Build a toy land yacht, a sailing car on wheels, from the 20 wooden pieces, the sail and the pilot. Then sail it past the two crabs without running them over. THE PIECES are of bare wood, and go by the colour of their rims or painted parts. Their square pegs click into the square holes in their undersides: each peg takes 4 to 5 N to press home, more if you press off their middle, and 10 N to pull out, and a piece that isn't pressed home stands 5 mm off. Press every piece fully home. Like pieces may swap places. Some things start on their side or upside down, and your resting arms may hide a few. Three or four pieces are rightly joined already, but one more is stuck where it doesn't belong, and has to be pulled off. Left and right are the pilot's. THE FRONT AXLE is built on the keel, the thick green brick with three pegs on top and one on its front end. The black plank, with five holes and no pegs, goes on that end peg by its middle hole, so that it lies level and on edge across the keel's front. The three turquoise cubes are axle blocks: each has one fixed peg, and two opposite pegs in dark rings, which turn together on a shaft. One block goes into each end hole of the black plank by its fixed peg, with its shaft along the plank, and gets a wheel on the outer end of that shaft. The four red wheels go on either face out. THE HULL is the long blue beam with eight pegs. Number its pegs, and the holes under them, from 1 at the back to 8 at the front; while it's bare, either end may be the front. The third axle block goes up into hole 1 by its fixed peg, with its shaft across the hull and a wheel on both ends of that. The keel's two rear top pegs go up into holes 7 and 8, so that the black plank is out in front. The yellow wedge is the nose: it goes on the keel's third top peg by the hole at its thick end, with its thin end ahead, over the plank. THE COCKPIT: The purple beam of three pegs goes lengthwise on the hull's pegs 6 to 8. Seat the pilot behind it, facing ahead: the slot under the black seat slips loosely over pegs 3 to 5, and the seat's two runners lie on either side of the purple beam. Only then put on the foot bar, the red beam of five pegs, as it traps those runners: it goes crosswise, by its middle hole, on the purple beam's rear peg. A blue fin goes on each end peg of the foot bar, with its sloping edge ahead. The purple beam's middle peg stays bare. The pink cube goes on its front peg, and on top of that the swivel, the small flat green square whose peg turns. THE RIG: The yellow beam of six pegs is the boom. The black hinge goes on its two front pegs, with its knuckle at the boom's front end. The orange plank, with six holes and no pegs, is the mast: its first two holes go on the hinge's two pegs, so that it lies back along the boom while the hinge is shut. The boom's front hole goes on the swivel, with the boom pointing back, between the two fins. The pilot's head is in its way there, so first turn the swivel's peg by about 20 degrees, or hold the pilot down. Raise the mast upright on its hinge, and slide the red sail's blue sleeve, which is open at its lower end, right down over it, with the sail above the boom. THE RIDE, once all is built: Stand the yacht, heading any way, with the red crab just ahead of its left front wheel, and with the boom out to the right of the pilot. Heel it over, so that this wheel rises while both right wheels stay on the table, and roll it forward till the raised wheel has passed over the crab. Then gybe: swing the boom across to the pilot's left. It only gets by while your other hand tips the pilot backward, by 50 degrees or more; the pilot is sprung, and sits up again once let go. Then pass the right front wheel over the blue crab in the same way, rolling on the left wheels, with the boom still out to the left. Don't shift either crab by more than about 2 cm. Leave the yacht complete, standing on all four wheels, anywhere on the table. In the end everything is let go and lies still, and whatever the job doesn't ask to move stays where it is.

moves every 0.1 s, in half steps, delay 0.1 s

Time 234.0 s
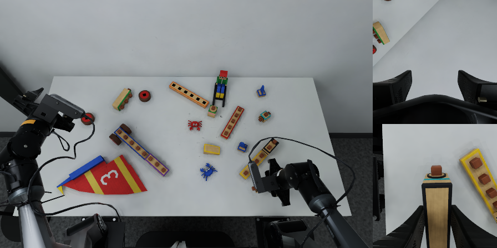C565 R572699285497600505488495599031 L406639334490546588425439524072

R528488518505552498490
R528488518505550498490
R528488518504550498490
R530490517504550498490
R531490515504550498490
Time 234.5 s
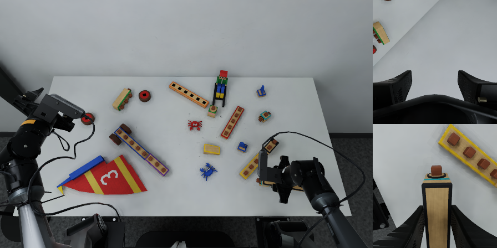C565 R575698287499600507523493597031 L406639334490546588425439524072

R531492515504550498490
R531492515504550498490
R531492515504552498490
R533492516505552498490
R533492516505552498490
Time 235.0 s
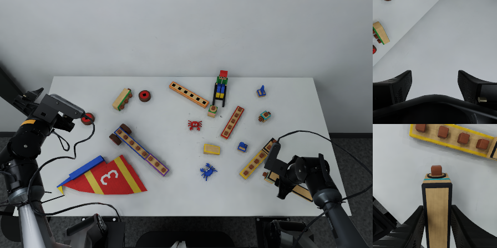C565 R579697290501600508555493583031 L406639334490546588425439524072

R533492516505550498490
R533492516507550497490
R533492516507550497490
R535492515507550497490
R535492515507550497490
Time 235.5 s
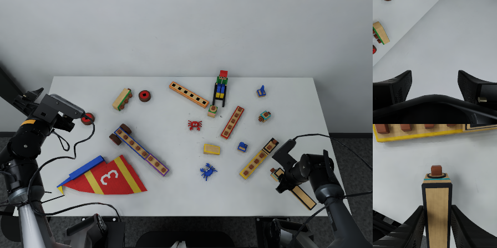C565 R584697291504600507581493559031 L406639334490546588425439524072

R536492512507550497490
R536492512507550497490
R536492512507550497490
R536494512507550497490
R537494509507550497490
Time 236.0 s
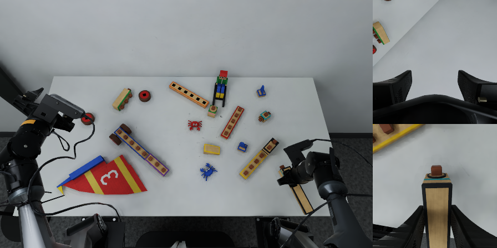C565 R589697293507600507596492527031 L406639334490546588425439524072

R539494509507550497490
R538494507506550495490
R538494507506550495490
R536494508506548495490
R534492507506542495490
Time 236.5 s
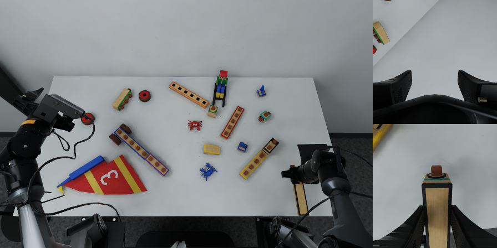C565 R595698293509599506599491493031 L406639334490546588425439524072

R531492506506536495490
R529494506506532495490
R529494506506532495490
R529494506506532495490
R525492506506522495490
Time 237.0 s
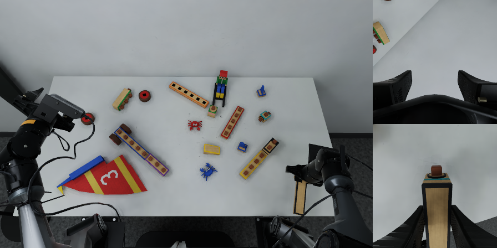C565 R599698293512599505594491468031 L406639334490546588425439524072

R520492506505512496490
R516492506503504497490
R512492508
R512494508
R510494507
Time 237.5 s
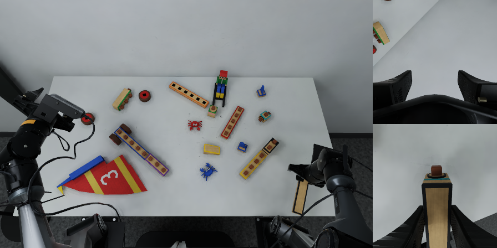C565 R601698293512599505592491461031 L406639334490546588425439524072

R510494507
R510494508
R510492508
R510492507
R510492507
R510494507
R510492507
R510492507
R510494507
R510492507
R510492507
R510494507
R510494507
R510492507
R510492507
R510492507
R510492507
R510492507
R509494505
R508496503
R515498500503518497490
R523500496505534498490
R529500496505544498490
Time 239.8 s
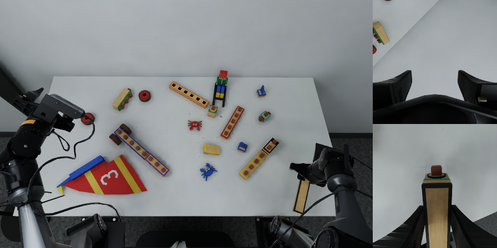C565 R603697294514599505590490457031 L406639334490546588425439524072

R531502495505548498490
R531502495505550498490
R530502493505550498490
R530500493507550497490
R531500490506548495490
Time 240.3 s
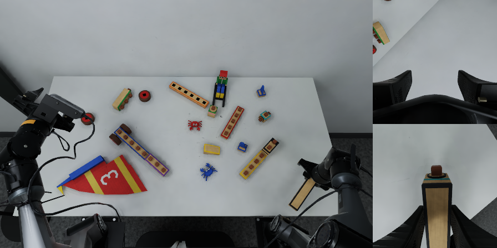C565 R609697293517599503570491429031 L406639334490546588425439524072

R531502490506548495490
R533502490505550496490
R533502490507550497490
R533500490507550497490
R530500489507548497490
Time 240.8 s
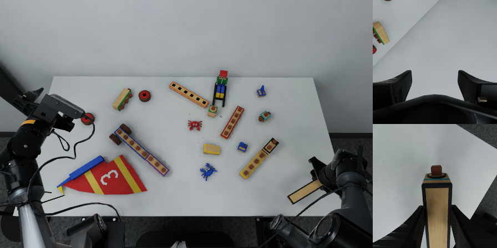C565 R616698291520598500541492409031 L406639334490546588425439524072

R529500487506548495490
R531502486506548495490
R531502486506550495490
R531500486506550495490
R530500484508550494490
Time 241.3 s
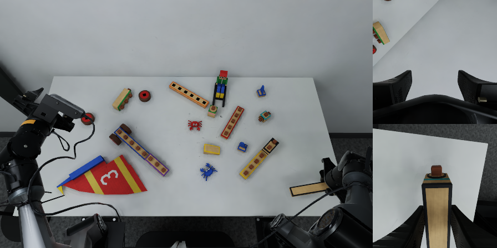C565 R622698288522598497507496400031 L406639334490546588425439524072

R529502482506546493490
R527504483506544493490
R521518488505532496490
R515528493503520497490
R509534496501512497490
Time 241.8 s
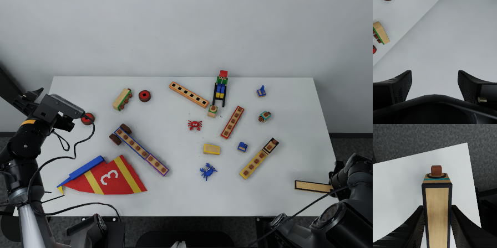C565 R628699285525597494477500403031 L406639334490546588425439524072

R503534492500508500490
R500524491
R498522492
R497522493
R495522494
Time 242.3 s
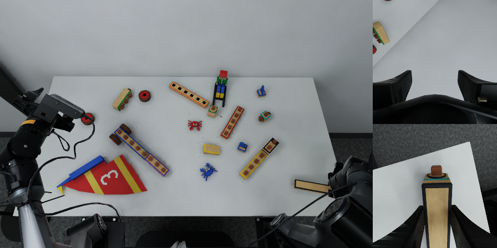C565 R629703285525597495473502404031 L406639334490546588425439524072

R495520494
R495518494
R495516494
R495514494
R495512494
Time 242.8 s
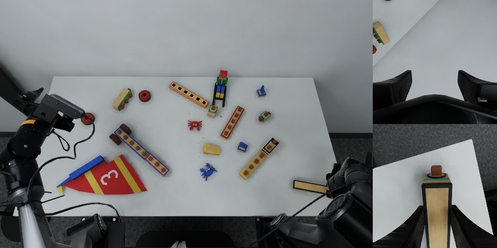C565 R629706285525597494473502404031 L406639334490546588425439524072

R495512494
R495510494
R495508494
R495506494
R495506494
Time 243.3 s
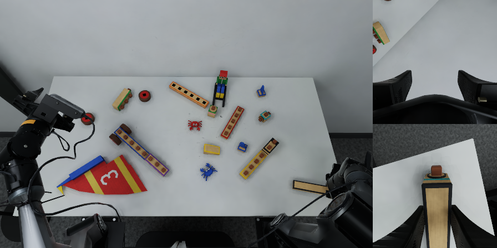C565 R629707285525597495473502404031 L406639334490546588425439524072

R495506494498500501523
R495506494498500501523
R495506494498500501515
R494506492
R494506492
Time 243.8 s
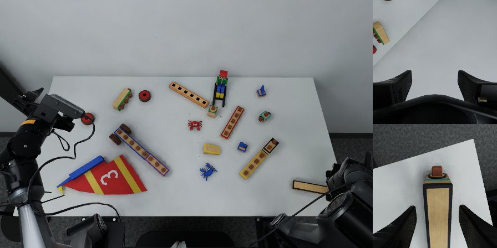C565 R629707285526597495473502404052 L406639334490546588425439524072

R495506494
R496504495
R496504495
R496504495
R496504495
R496504495
R497502497
hold
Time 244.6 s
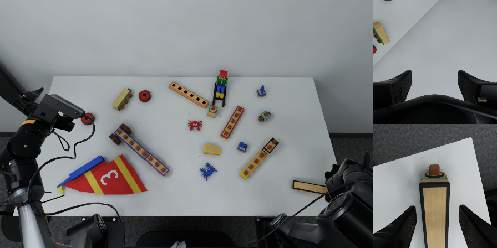C565 R629707284525597494473501404052 L406639334490546588425439524072

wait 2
R490472502498494501500
R483446506496490500500
R480446509492476502500
R479460512489464501500
R480478514487456501500
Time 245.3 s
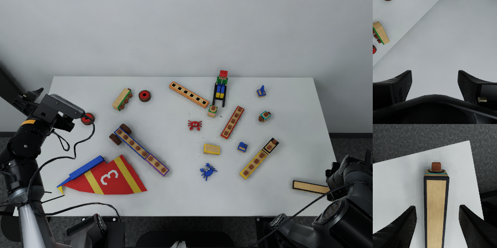C565 R627702285526596493480499402052 L406639334490546588425439524072

R481486515486454502500
R483488512485452500500
R485488511485452500500
R484490509483452501500
R484490507482452499500
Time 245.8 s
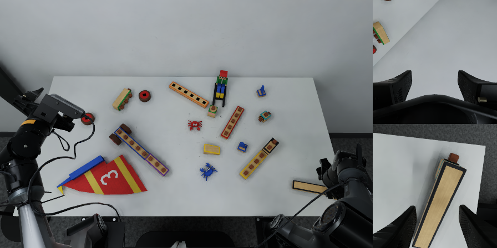C565 R622701288527596493511489401052 L406639334490546588425439524072

R483492506480452500500
R484494503480452500500
R483496501479452503500
R482498499479452503500
R481500498477454504500
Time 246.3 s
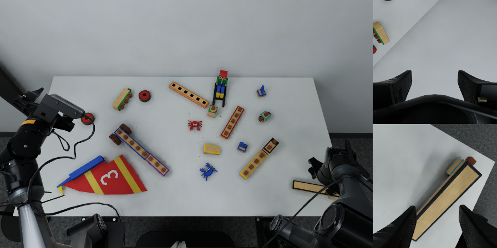C565 R618701290529595491542479412052 L406639334490546588425439524072

R480502496477454502500
R482502495475454503500
R481504493475454503500
R483504492473454504500
R483504492473454504500
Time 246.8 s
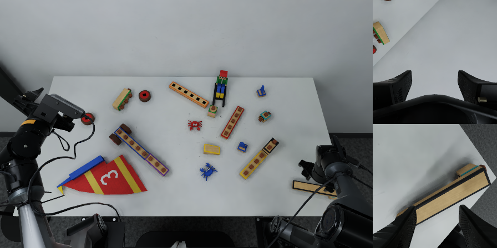C565 R614702291531594489568470433052 L406639334490546588425439524072

R485504491473454504500
R485506491473454504500
R485504491472456502500
R484504490472456502500
R486504489470456503500
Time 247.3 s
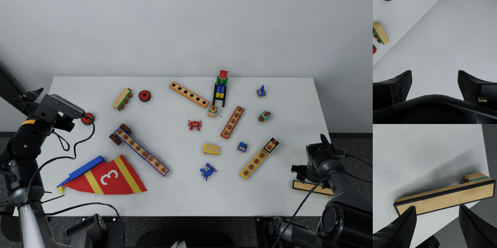C565 R610703291534593485585463462052 L406639334490546588425439524072

R488504488470456503500
R489504490470456503500
R489502490470456503500
R489502490470456501500
R489502490470456501500
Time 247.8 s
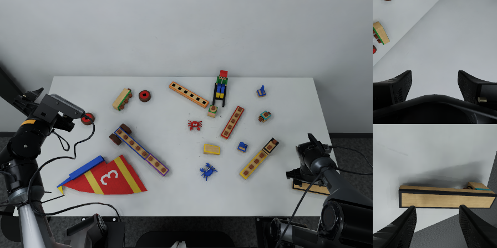C565 R607704290538591481592461496052 L406639334490546588425439524072

R491500489470456501500
R491500489470456501500
R492500488470456501500
R493498490469458499500
R493498490469458499500
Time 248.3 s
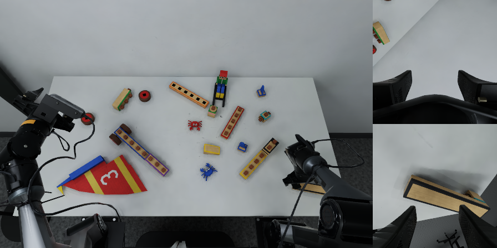C565 R604705289543588479588464530052 L406639334490546588425439524072

R493498490469458499500
R495498489469456499500
R496496491468456497500
R497494493468458497500
R497494493468458497500
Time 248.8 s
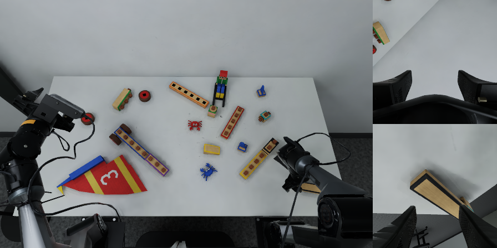C565 R602705289550584478574472561052 L406639334490546588425439524072

R497494493468458497500
R498494495467458495500
R496492495467458495500
R497492497466458493500
R498492496468460493500
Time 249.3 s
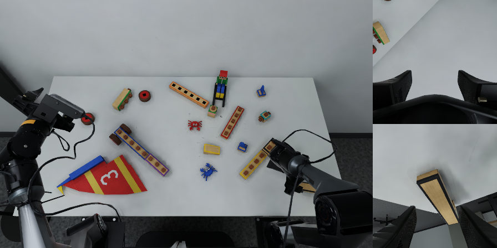C565 R601705289557579480552484584052 L406639334490546588425439524072

R500492496469462494500
R509500491476474496500
R516506491482484495500
R517510490489490496500
R515512493492494497500
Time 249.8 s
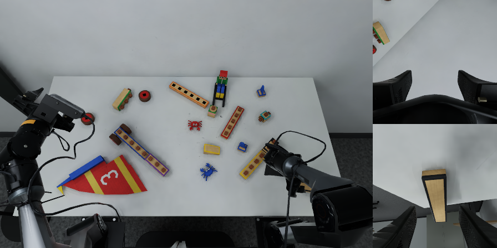C565 R601705288563575481533496594052 L406639334490546588425439524072

R515512493495494498500
R515514493495496498500
R515512493496496500500
R508508494
R505504496
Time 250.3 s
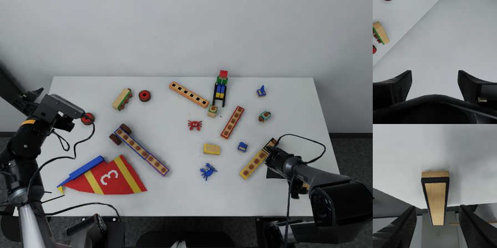C565 R604708287564574482529498596052 L406639334490546588425439524072

R503502497
R503500497
R504500494
R502500495
R502500495
R502500495
R502500495
R502500495
R503500497
R503500497
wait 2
R508506494498498496500
R516510491497496493500
R513510494499498494500
